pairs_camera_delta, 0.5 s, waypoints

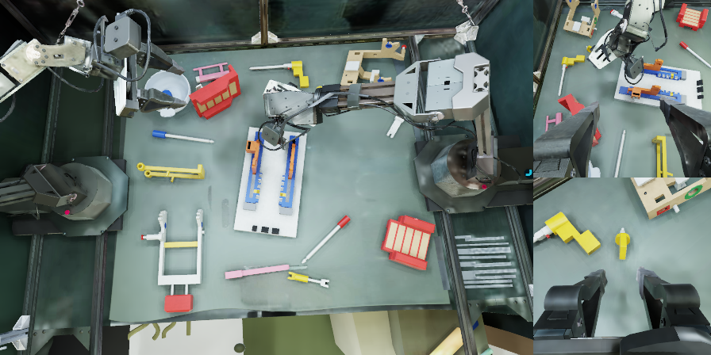R 106 -207 882, 40 -23 88, 80 57 -21, 31. L -163 -170 633, 81 6 58, 12 95 -27, 63. Camera 861, -1 -26 -97

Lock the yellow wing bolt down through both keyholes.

R: position x=+13 y=-9 z=+13 rotation rx=+6.7 ry=+1.6 rz=-0.8 grip=+1 | L: position x=+1 y=-2 z=-5 rotation rx=+0.3 ry=+0.6 rz=-0.2 grip=+1
